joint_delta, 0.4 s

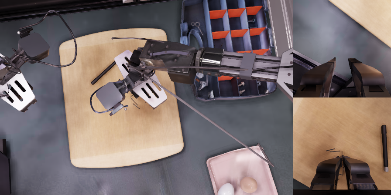R joints -23 36 -12 15 58 -60, 163 34 37, -16 23 -96, 86 51 -2, 0. L joints 45 -14 38 2 64 7, 194 293 123, 0 0 -100, -82 -57 0, 21. Camera 14 24 888, 15 -2 -99, -14 -99 0

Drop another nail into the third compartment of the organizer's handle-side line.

R466389611497476512499 L500500500500500500501
